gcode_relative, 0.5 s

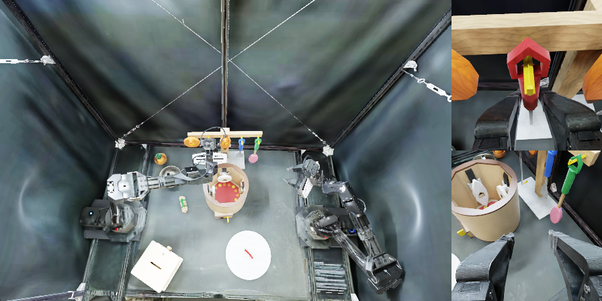R 157 -272 313, 41 76 -51, 88 -47 1, 38. L 318 65 220, 87 5 -50, 6 -100 0, 17. Camera -204 -17 1252, 44 0 -90, 3 -100 1

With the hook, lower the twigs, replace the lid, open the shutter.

T1 G91 G1 X-0.6 Y0.0 Z-0.3 A-0.2 B-0.1 C0.0 S38.4
T2 G91 G1 X-13.7 Y2.4 Z-1.5 A0.0 B0.1 C0.3 S0.0
